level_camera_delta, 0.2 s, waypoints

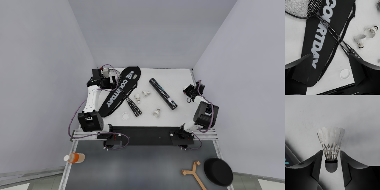R 440 884 560, 3 60 80, 88 37 -31, 39. L -250 756 531, 25 72 64, 97 -23 -12, 86. Camera 965, 1 86 51, 100 -2 0

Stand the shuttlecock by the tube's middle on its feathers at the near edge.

R480501444472516534490 L500500500
